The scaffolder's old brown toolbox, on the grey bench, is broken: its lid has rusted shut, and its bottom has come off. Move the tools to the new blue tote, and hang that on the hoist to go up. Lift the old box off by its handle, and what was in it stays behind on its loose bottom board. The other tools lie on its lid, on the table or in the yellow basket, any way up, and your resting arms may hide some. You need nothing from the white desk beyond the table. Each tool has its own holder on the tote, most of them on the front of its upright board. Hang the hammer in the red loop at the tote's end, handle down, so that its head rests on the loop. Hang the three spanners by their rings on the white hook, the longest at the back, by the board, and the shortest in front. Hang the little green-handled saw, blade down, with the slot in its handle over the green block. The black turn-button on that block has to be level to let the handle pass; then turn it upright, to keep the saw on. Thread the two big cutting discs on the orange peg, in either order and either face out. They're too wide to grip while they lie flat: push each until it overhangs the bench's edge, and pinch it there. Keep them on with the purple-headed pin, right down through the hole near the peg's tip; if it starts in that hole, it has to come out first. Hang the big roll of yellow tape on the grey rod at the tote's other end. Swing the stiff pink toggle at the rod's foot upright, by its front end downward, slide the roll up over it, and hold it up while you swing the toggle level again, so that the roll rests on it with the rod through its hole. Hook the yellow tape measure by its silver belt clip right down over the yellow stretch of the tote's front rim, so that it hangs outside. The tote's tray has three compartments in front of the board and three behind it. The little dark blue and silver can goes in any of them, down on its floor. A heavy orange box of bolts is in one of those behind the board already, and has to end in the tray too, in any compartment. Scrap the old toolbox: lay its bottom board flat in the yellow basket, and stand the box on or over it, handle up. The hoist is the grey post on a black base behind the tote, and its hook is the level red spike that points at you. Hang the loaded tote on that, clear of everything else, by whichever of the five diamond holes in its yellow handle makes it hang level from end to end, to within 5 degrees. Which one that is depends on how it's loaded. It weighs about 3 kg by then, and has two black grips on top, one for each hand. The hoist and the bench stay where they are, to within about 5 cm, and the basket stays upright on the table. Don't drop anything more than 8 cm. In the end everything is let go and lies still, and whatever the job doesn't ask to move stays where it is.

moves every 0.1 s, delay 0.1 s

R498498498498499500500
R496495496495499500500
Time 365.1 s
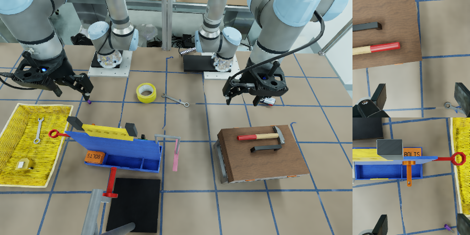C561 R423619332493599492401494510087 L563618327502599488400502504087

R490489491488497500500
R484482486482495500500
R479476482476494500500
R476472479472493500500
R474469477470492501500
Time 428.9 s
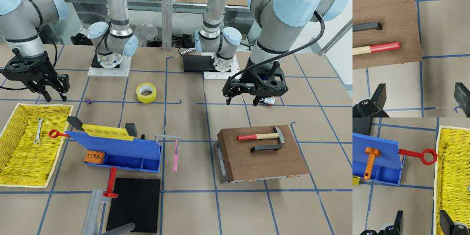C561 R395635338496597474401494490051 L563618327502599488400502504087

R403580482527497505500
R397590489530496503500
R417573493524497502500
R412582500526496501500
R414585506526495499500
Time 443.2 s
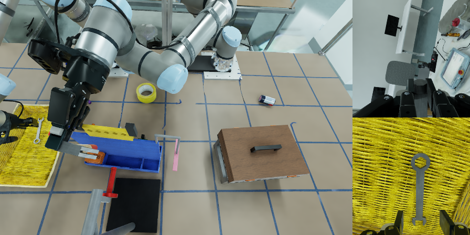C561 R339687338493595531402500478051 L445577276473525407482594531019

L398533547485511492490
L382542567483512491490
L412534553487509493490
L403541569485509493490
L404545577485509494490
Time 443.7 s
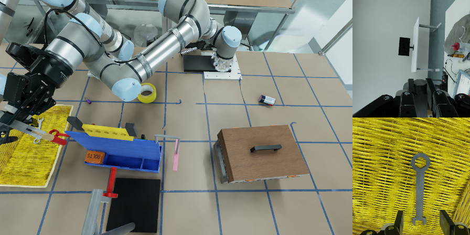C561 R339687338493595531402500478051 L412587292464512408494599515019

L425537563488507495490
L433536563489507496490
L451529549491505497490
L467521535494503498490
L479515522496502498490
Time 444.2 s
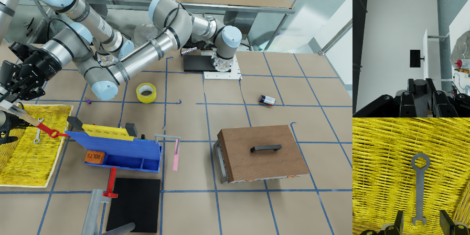C561 R339687338493595531402500478051 L390597312457502410499600503019

L489510511
L494507505
L497505502
L499504501
L499504500
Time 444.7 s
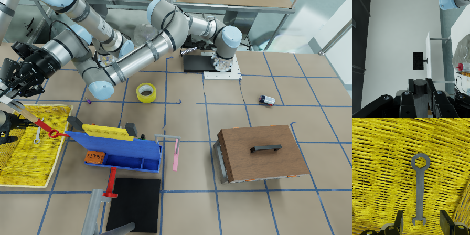C561 R339687338493595531402500478051 L386599316456500410500600500019

L499504500
L499504500
L499505499
L499507499
L500510499
L500512499
L500511499
L500513498
L500513498
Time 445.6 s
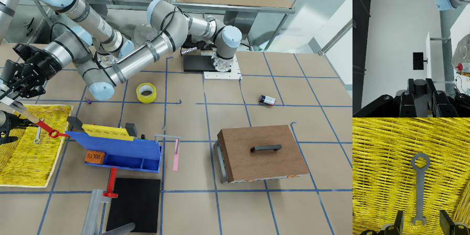C561 R339687338493595531402500478051 L386601316456500410500600500019

L500512498
L500512498
L500512498
L500512498
L500511498
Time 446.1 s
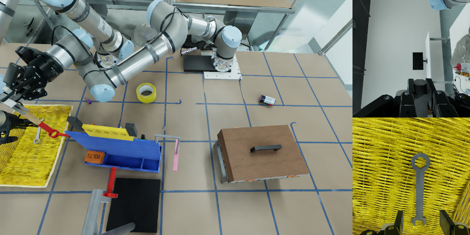C561 R339687338493595531402500478051 L386603316456500410500600500019

L500511498
L501510498
L501509498
L501509498
L500510498
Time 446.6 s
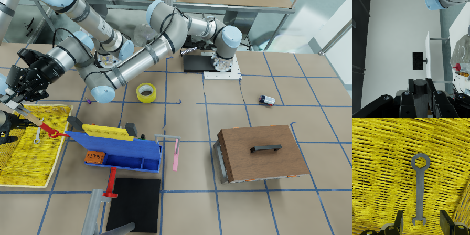C561 R339687338493595531402500478051 L386605316456500410500600500019

L500509498
L500508498
L500508499
L500507499
L501507499
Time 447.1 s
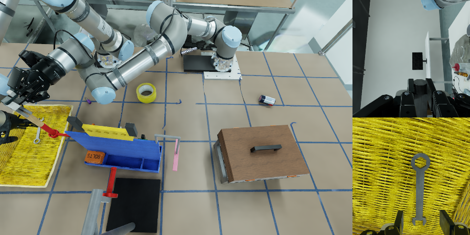C561 R339687338493595531402500478051 L386607316456500410500600500019

L501507499
L500508499
L500508498
L500508498
L500507498
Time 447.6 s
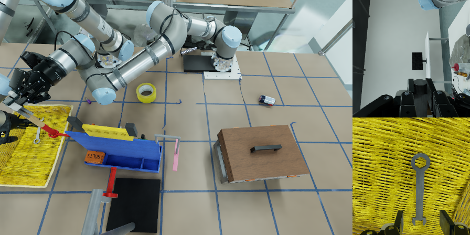C561 R339687338493595531402500478051 L386608316456500410500600500019

L500505499
L501504499
L501504499
L501504499
L501503499
L500502498
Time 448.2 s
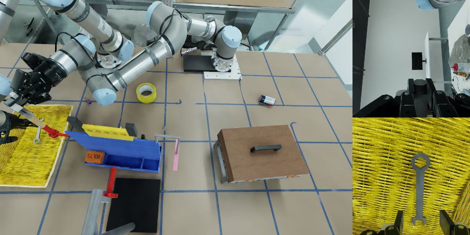C561 R339687338493595531402500478051 L386609316456500410500600500019

L500501498
L500501498
L500507499
L500513499
L500516499
L500521499
L500523499
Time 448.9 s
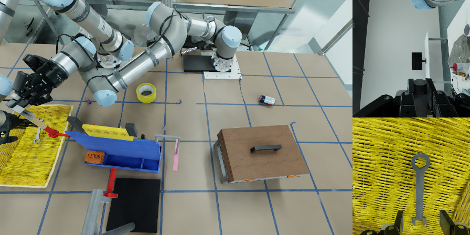C561 R339687338493595531402500478051 L386611316456500410500600500019

L500525499
L500526499
L500526499
L500527499
L500527500
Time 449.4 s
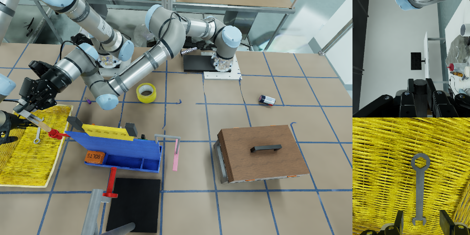C561 R339687338493595531402500478051 L386618316456500410500600500019

L500522500
L500522500
L500523499
L500524499
L500526499
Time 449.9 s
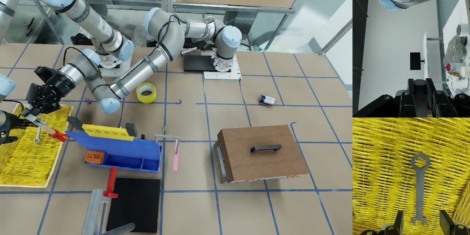C561 R339687338493595531402500478051 L386625316456500410500600500019

L500526499
L500527499
L500527499
L500526500
L500520500
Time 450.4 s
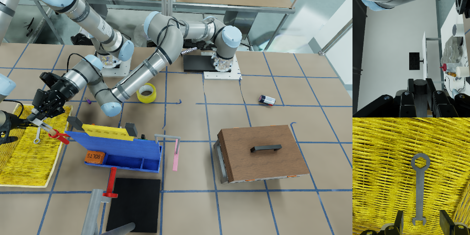C561 R339687338493595531402500478051 L386632316456500410500600500019

L500519500
L500518500
L500519499
L500518499
L500517499
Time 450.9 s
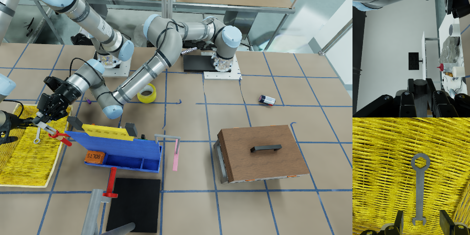C561 R339687338493595531402500478051 L386637316456500410500600500019

L500515499
L500513499
L500512499
L500511500
L500510500
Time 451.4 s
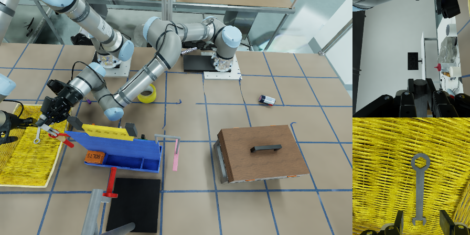C561 R339687338493595531402500478051 L386642316456500410500600500019

L500509500
L500509499
L500508499
L500507499
L500506499
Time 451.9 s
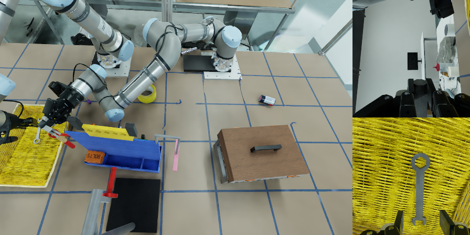C561 R339687338493595531402500478051 L386644316456500410500600500019

L500505500
L500505500
L500505500
L500505499
L499506499
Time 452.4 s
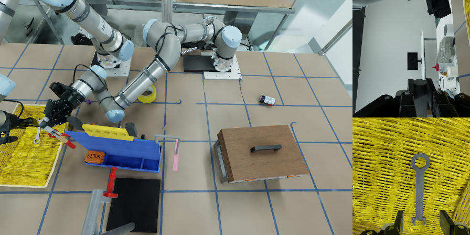C561 R339687338493595531402500478051 L386646316456500410500600500019

L499505499
L500505499
L500505500
L500505500
L500505500
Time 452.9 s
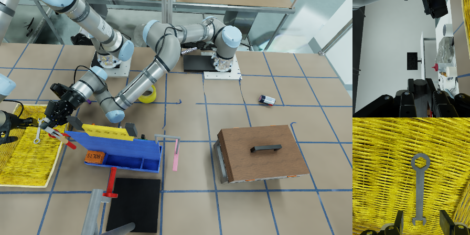C561 R339687338493595531402500478051 L386647316456500410500600500019

L500504500
L500503500
hold
hold
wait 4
L500502500499500500517
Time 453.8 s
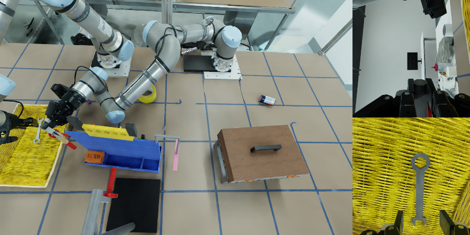C561 R339687338493595531402500478051 L386648316456500410500600500019

L500502500499500500517
L501502502499500500517
L502502505500500499517
L504501509500500499511
L505500512
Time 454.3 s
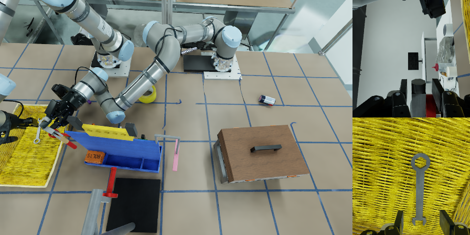C561 R339687338493595531402500478051 L386649316456499410500600499036

L505496512
L505496513
L505497512
L505497512
L508487518
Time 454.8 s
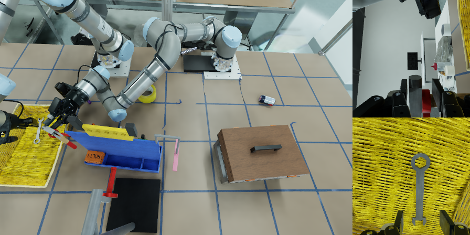C561 R339687338493595531402500478051 L388649319456500410501600499036

L511477524
L509477521
L507481516
L504487510
L502492506
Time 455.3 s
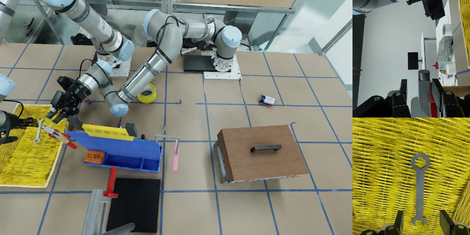C561 R339687338493595531402500478051 L390645325456500410501600499036

L501494503
L500495502
L500496501
L500496501
L500497501
L500497501
L500497501
L500497501
L500497501
L500497501
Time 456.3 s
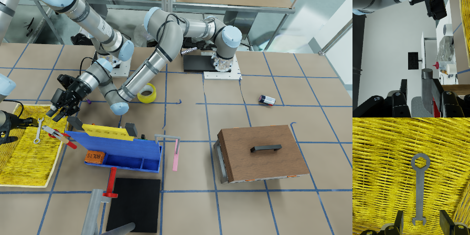C561 R339687338493595531402500478051 L391644326456500410501600499036

hold
hold
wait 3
L502500499501500501500
L510499496502499505500
L523497493505497509500
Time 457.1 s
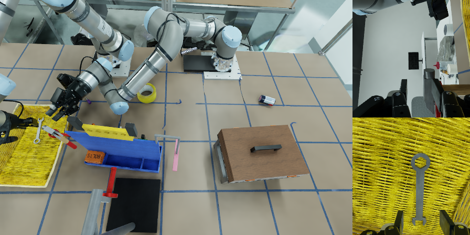C561 R339687338493595531402500478051 L391643326456500410501600499036

L538494490508495515500
L555491487511492521500
L571489487513490527500
L584487488514488532500
L596486491515487535500
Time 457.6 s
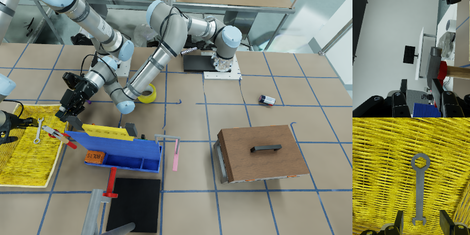C561 R339687338493595531402500478051 L403641323461501408484598508036

L604485495515486538500
L609485500514485539500
L610486506513485539500
L608487510511485538500
L601489514510486535500
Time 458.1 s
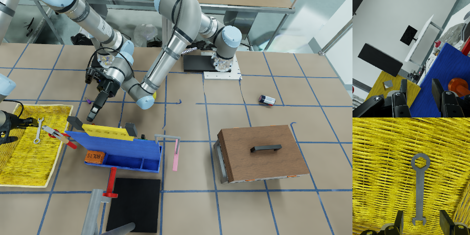C561 R339687338493595531402500478051 L433637322474503404447583517036

L590491515508488531500
L575493515506490526500
L556495512504493519500
L537497508503495513500
L522498504501497507500
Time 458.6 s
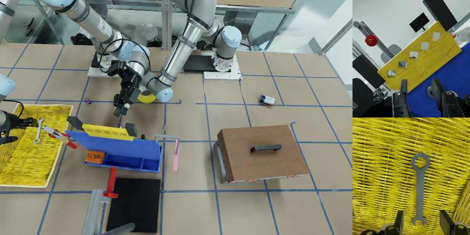C561 R339687338493595531402500478051 L458634326484505401423562516036

L512499501501498504500
L506500500
L503500499
L502500499
hold
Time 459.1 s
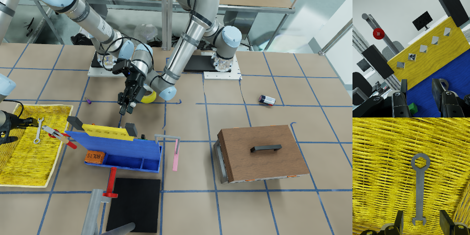C561 R339687338493595531402500478051 L462633326486505401420558515036

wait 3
L503503498501500502500
L507508495502499507500
L513516492505499514500
L520525487508498522500
L527533484511496530500
L532539483513495535500
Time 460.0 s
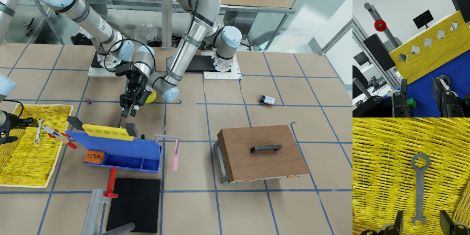C561 R339687338493595531402500478051 L465636324486508401414548516036

L535541483514493537500
L535540484514493537500
L531536487513493533500
L524528491510494526500
L516519494507496517500
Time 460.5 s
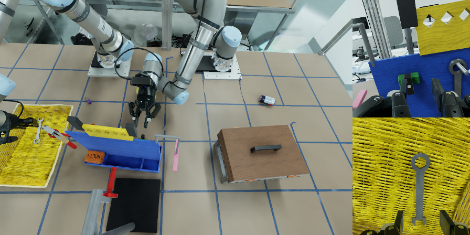C561 R339687338493595531402500478051 L475648319488518402402512514036

L509511497504497510500
L504505499502499505500
L502502499
hold
hold
